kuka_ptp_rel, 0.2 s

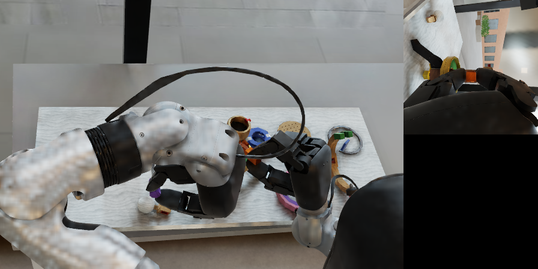R joints -23 -18 39 26 -47 -24 -73, 308 3 165, 43 89 -16, 13 11 98, 11, tips -18 90 121, -16 109 113, -53 60 56. L joints -90 72 -70 -30 5 -39 -62, 216 150 221, 37 72 -58, -14 -58 -81, 11, tips 1 73 125, 0 90 128, 42 40 58. Camera -135 202 780, 61 -16 -78, -8 -99 14

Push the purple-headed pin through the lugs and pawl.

R: GRIP(0.0)
L: PTP_REL {A1 -0.22, A2 -4.33, A3 -1.47, A4 -5.01, A5 4.90, A6 3.00, A7 -2.59}
L: GRIP(0.0)
